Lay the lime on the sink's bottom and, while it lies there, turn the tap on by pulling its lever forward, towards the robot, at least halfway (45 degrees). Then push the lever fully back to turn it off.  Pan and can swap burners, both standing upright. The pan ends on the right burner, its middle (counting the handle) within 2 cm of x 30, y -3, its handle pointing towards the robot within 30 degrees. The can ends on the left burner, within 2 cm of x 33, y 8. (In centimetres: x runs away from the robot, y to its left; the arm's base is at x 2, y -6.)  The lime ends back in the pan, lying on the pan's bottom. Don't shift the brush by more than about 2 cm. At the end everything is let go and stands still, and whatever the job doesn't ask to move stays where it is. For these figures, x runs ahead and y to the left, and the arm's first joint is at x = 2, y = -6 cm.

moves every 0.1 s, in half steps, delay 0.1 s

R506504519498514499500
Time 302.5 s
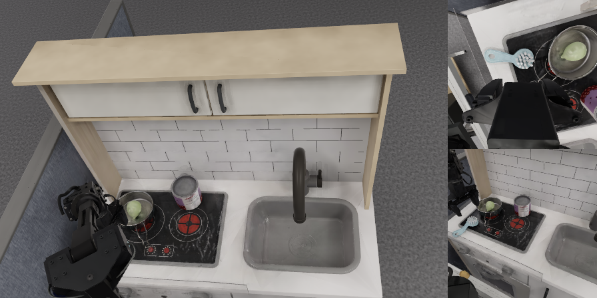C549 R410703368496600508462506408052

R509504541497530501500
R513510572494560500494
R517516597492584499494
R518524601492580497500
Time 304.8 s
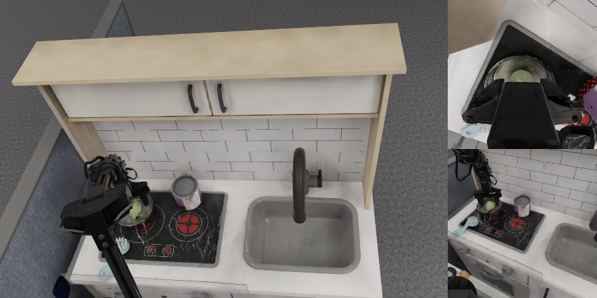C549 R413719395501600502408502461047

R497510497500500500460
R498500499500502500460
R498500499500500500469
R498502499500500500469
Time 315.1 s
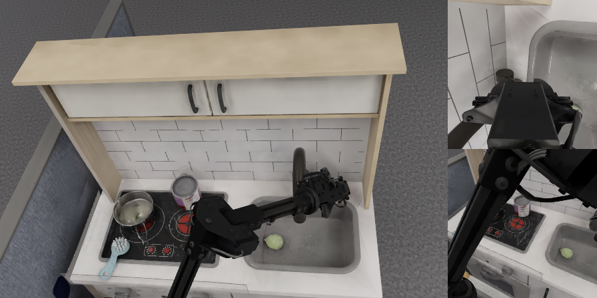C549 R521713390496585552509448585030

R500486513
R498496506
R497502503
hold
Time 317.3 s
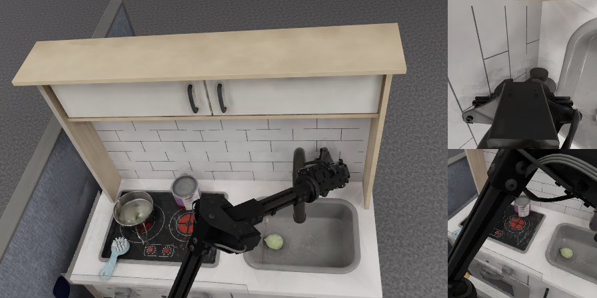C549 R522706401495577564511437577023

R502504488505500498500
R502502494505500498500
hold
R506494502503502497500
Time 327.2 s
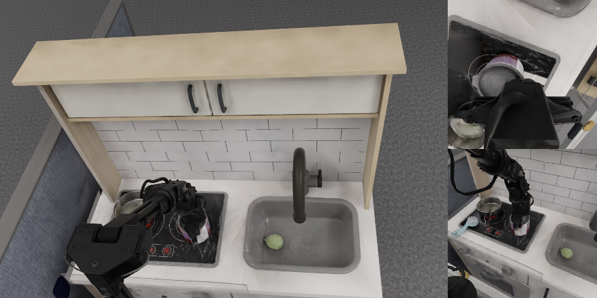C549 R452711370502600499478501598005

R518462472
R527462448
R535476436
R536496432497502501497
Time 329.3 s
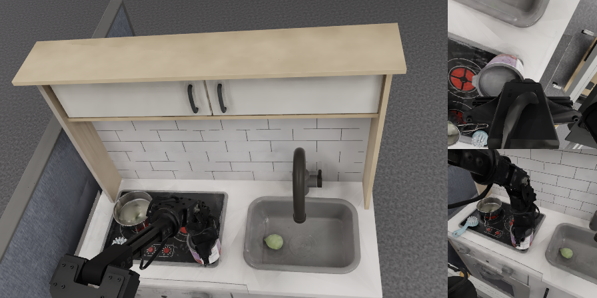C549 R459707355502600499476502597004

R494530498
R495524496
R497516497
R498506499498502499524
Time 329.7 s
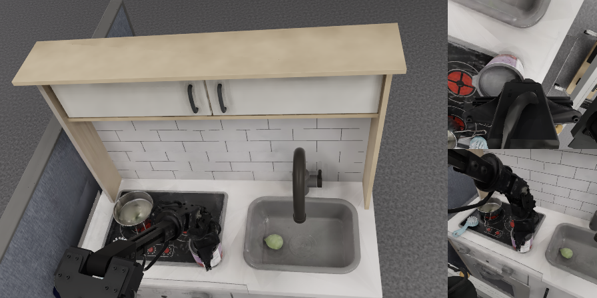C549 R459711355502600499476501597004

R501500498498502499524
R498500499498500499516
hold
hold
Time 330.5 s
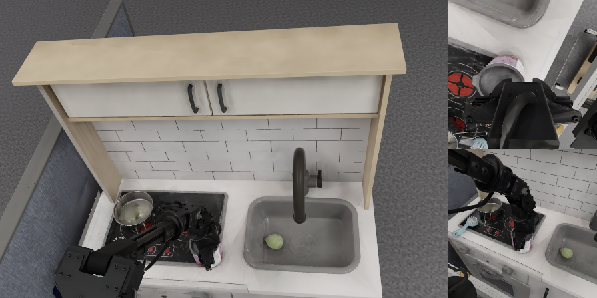C549 R459711356502600499478501598026

R505460510
R486456521
R469450536
R441478556
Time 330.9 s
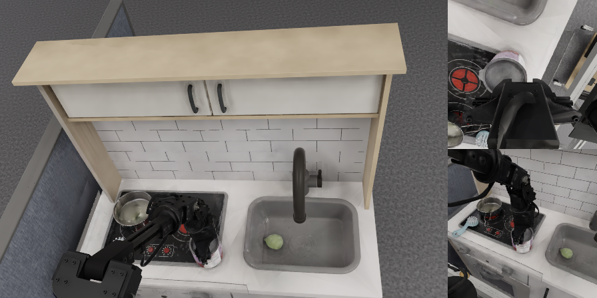C549 R457706357500600496480504598026

R423504575
R412514582
R409518585
R408514589
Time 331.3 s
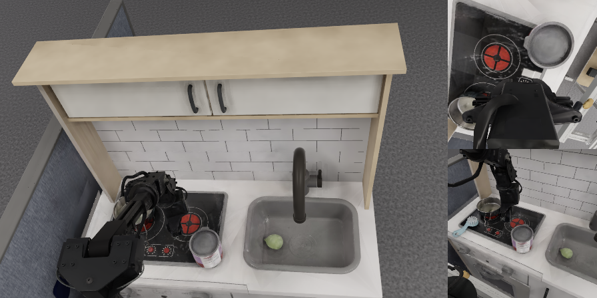C549 R442704372501600499480501598026

R407516586
R407518586
R407518586
R421524576
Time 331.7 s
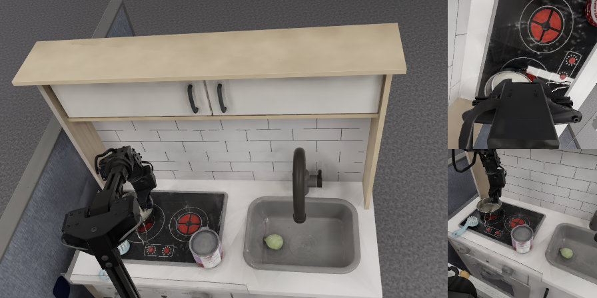C549 R423706391501600499479501598026

R431530565
R458530541
R480526521
R497512508498500499500
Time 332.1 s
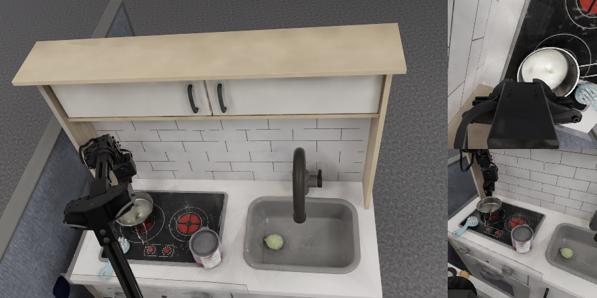C549 R411711403500600499478501598026

R503502503499502502500
R504498501
R504500501
R504500501
R506500502
R504500501
R504500501
R504500501
R504500501
R504500501
R504500501
hold
R504500501
R504500501
R503512503499500497500
R501526504
R505544498
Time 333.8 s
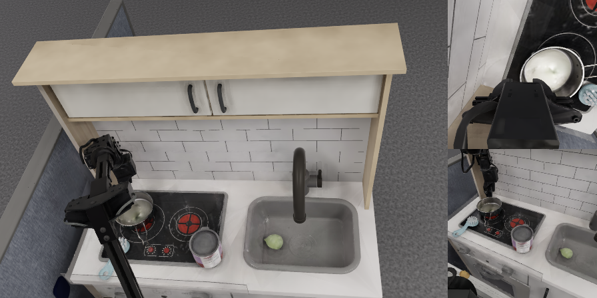C549 R411713403501600498478502598026

R510558491
R505542493
R504528495
R502510501498500499474
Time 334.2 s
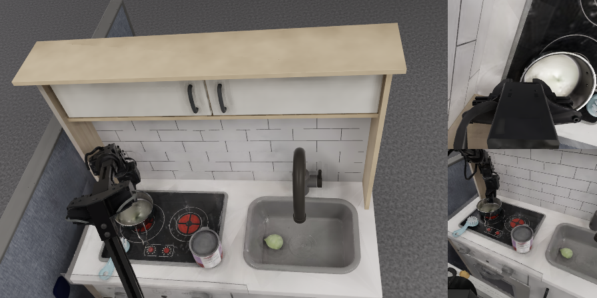C549 R411720403500600499478501598026

R503500503500500500474
R503498503500500500487
hold
hold
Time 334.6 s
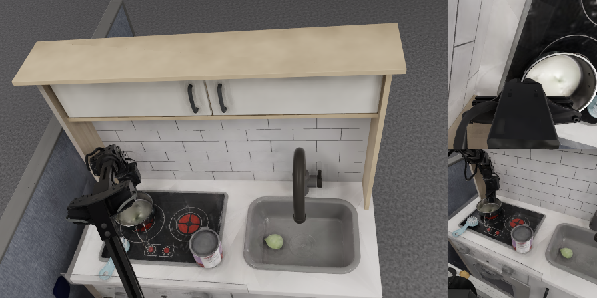C549 R411720403500600499478501598006

R503504499
R503504499
R504502499
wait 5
R499476504
R495448507
R526446498502510501496
R556452490504522501496
R585460487504540501496
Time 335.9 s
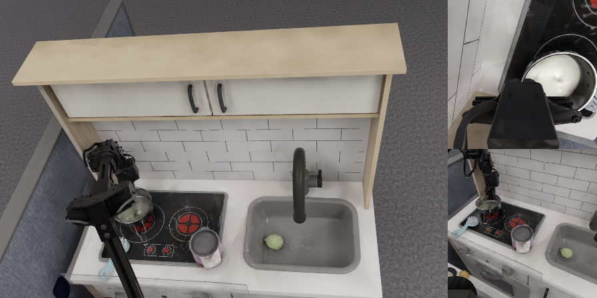C549 R412715403501600497480503598005

R606482486500556500496
R612494477498562499496
R612494477503562499496
R603500477503548499496
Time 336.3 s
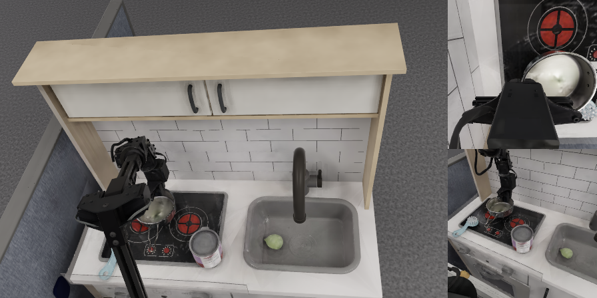C549 R432712398501600495519505598005

R596508480503536499496
R567516485503522499496
R542518489502510501496
R516506497
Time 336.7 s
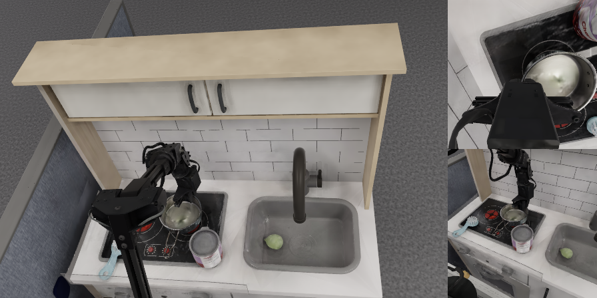C549 R448715394500600496540504592005

R502498501503498499496
R499496502
R499496502
R499496502
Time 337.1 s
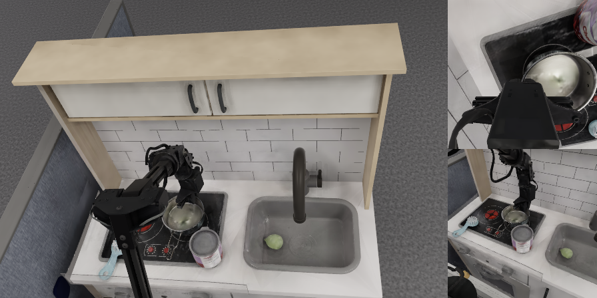C549 R449716394500600496541504591005

R500496500
R500496500
R501496503
R501496503
R501496503
R501496503
R501496503
R501496503
R499496502
hold
R496516499502502501496
R491538495
R492536493
R494526494
R498510499498502499523
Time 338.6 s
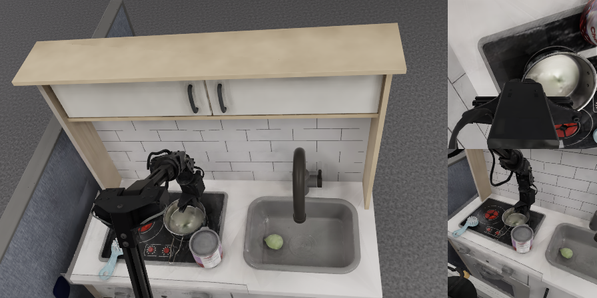C549 R449719394500600499541501591005

R501502503500502500523
R500502500500502500516
hold
hold
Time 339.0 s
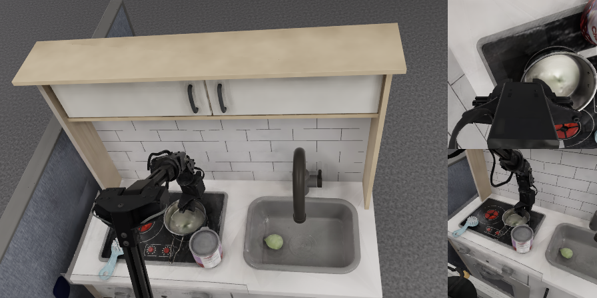C549 R449720394500600499541501591027

hold
hold
R498476506
R494448511
R503426499
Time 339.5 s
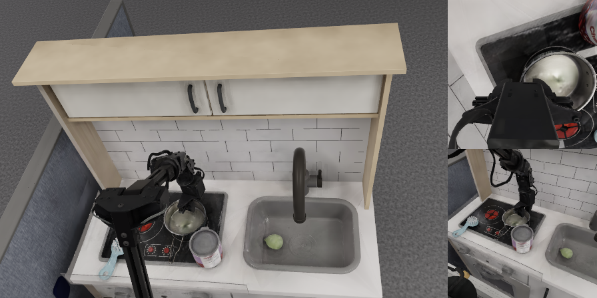C549 R449719393500600497542503591027

R510412491502496501500
R516428448502492501500
R520454412503490499500
R524472381500492500500
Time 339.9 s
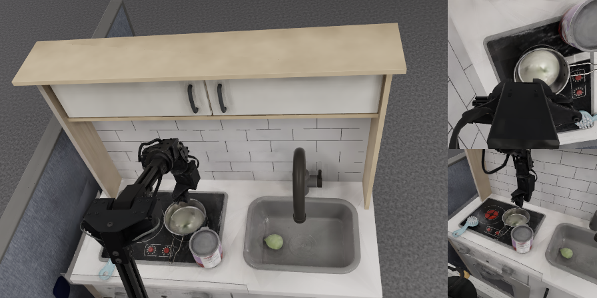C549 R449705387500600497537502593027

R525482373500490500500
R523492383502492501500
R521502397502494501500
R514508429
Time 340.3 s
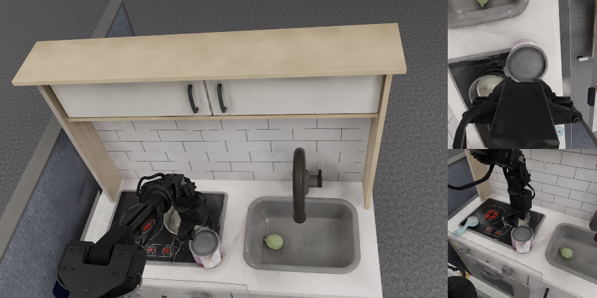C549 R454703363501600495529504596027

R508512458
R504506482
R500502494499498502500
hold
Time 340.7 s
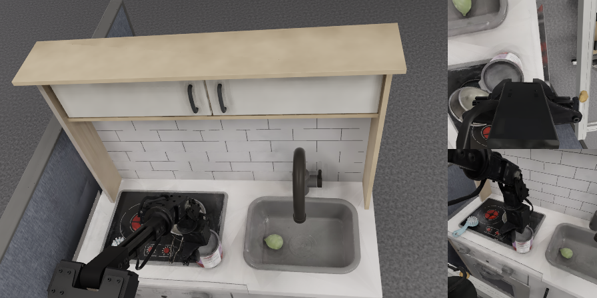C549 R455705355501600495529504596027

hold
hold
hold
hold
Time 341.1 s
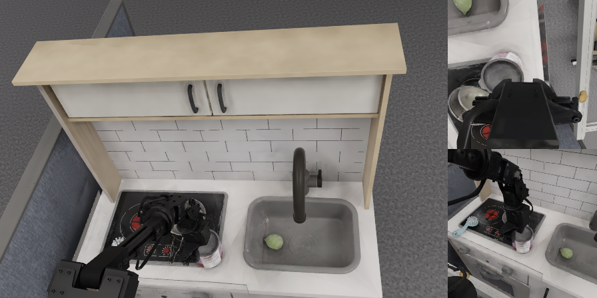C549 R455705355501600495528504596027

hold
hold
hold
R498512499
R496526499502502501500
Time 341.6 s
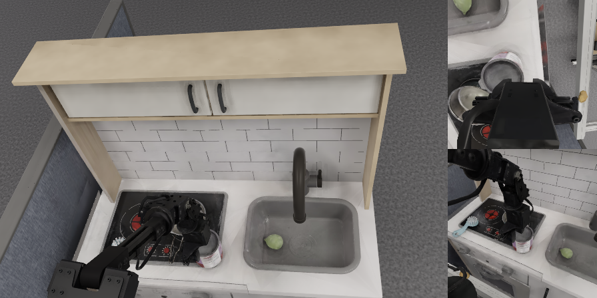C549 R455705355501600496528504596027

R495536496
R496538494
R496528494
R495518496
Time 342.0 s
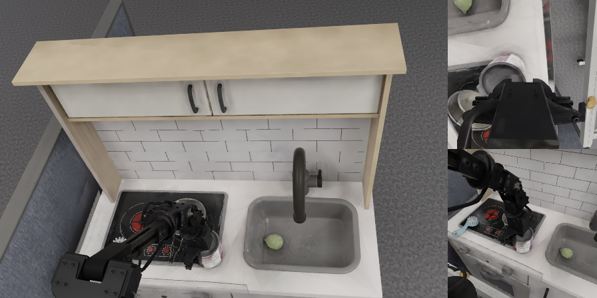C549 R455710356501600499528501596027

R499506497498500499473
R503498497498502499473
R501500496498500499487
hold
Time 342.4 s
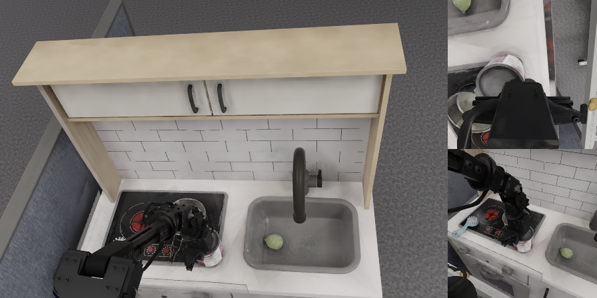C549 R456711356501600500528500596006

hold
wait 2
R499480504
R501460511
R494440511
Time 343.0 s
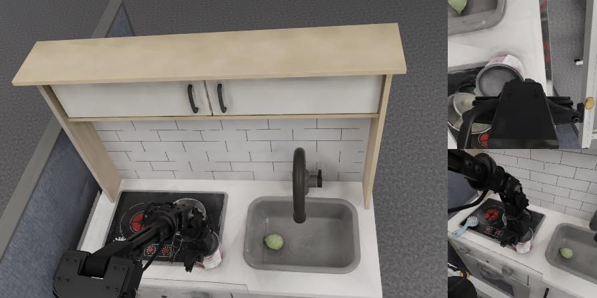C549 R455710354500600496529504596005

R489422513
R468442525
R448466535
R423488545
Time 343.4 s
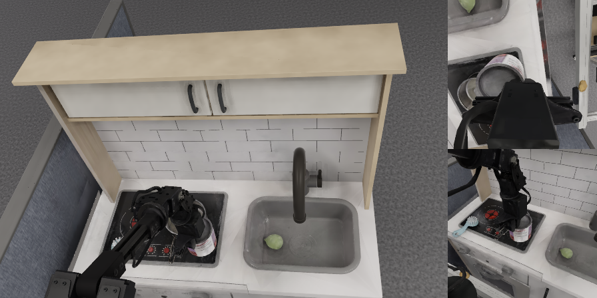C549 R452699357500600497531503595005

R409502555
R402510557
R403512553
R403512553
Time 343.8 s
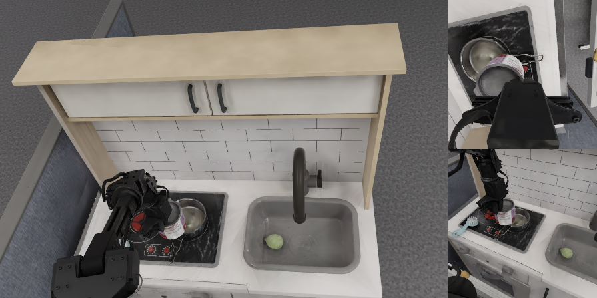C549 R435698368500600498532502595005

R406514552
R423524545
R441536537
R469540515
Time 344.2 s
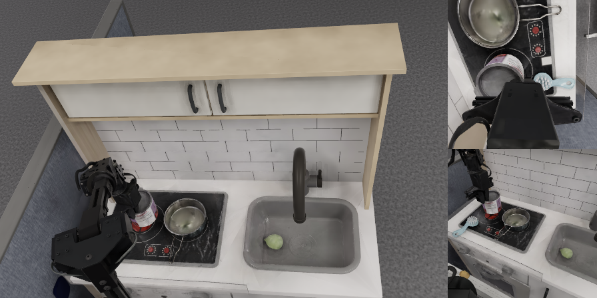C549 R418702378500600498531502595005

R490538499
R501516498502500501497
R504500501
R501498503
